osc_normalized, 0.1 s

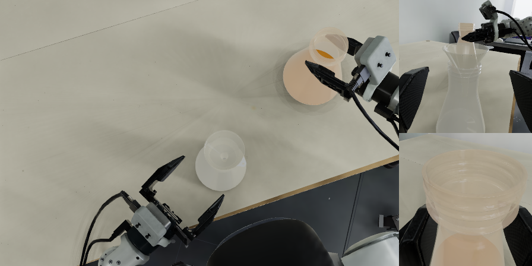R 314 -242 136, 85 49 -21, 50 -87 -1, 51. L 198 14 136, 37 -92 16, -93 -37 1, 78. Camera 93 55 933, 21 -9 -97, -37 -93 0

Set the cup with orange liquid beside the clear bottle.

[-0.003, 0.081, 0.001, -0.001, -0.003, 0.056, -0.18, 0.000, 0.000, 0.000, 0.000, 0.000, 0.000, -0.92]
